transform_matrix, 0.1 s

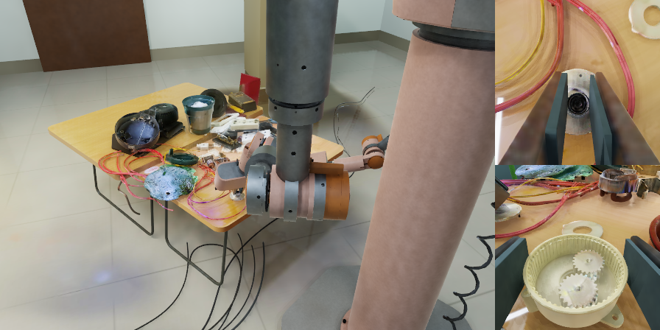R 419 -46 29, 78 56 -27, 58 -81 0, 52. L 449 81 34, 50 -30 -81, -50 -87 1, 12. Camera -161 687 653, 58 -62 -53, -73 -69 0
right matrix: 0.220 0.581 0.783 0.419 0.159 -0.814 0.559 -0.046 0.962 0.002 -0.272 0.029; gripper: 0.052
left matrix: 0.705 -0.500 0.503 0.449 -0.403 -0.866 -0.297 0.081 0.584 0.007 -0.812 0.034; gripper: 0.012

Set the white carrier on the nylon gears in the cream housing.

right matrix: 0.224 0.582 0.782 0.416 0.166 -0.813 0.558 -0.047 0.960 0.005 -0.278 0.026; gripper: 0.047
left matrix: 0.705 -0.500 0.503 0.450 -0.403 -0.866 -0.297 0.081 0.584 0.007 -0.812 0.034; gripper: 0.007
